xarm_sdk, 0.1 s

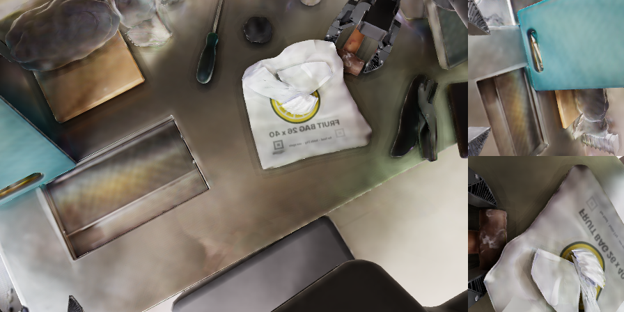R 416 -361 10, -24 35 -90, 82 57 0, 78. L 262 327 169, 77 -23 -60, -29 -96 0, 108. Camera 202 11 944, 15 -8 -99, -46 -89 0
right.set_servo_cartesian([416.0, -361.0, 10.2, 179.9, -25.3, 125.1])
right.set_gripper_position(616)
left.set_servo_cartesian([262.1, 327.1, 169.0, 179.9, -53.2, -16.6])
left.set_gripper_position(850)

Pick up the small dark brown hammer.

right.set_servo_cartesian([419.5, -364.3, 12.1, 179.7, -23.3, 125.6])
right.set_gripper_position(293)
